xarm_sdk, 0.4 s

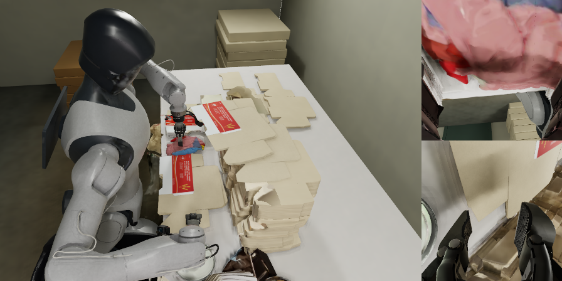R 273 -249 71, 5 76 -65, 4 64 76, 50. L 245 281 46, 0 -8 -100, 0 -100 8, 121. Camera 254 -909 996, 9 77 -63, 99 -12 0
right.set_servo_cartesian([272.7, -249.2, 70.5, 130.2, 0.3, 176.3])
right.set_gripper_position(355)
left.set_servo_cartesian([245.3, 281.1, 46.2, 175.3, 0.1, 0.1])
left.set_gripper_position(850)

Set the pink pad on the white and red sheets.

right.set_servo_cartesian([272.9, -249.2, 70.6, 130.1, 0.2, 176.3])
right.set_gripper_position(353)
left.set_servo_cartesian([245.7, 281.3, 37.5, 175.2, 0.1, 0.1])
